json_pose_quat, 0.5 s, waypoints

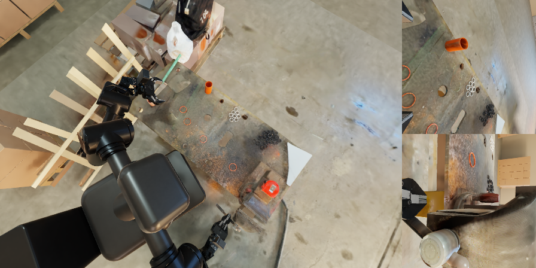R 203 -329 22, 89 32 -32, 33 -94 -1, 0. L 257 428 236, 76 -31 -58, -38 -92 -1, 107. Camera 205 -24 1034, 12 19 -98, 85 -52 0
{"right": {"position": [0.203, -0.329, 0.022], "rotation": [0.101, -0.802, -0.136, -0.573], "gripper": 0.000}, "left": {"position": [0.257, 0.428, 0.236], "rotation": [0.088, 0.870, -0.175, 0.452], "gripper": 0.107}}

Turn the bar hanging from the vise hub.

{"right": {"position": [0.189, -0.361, 0.009], "rotation": [0.092, -0.810, -0.130, -0.565]}}
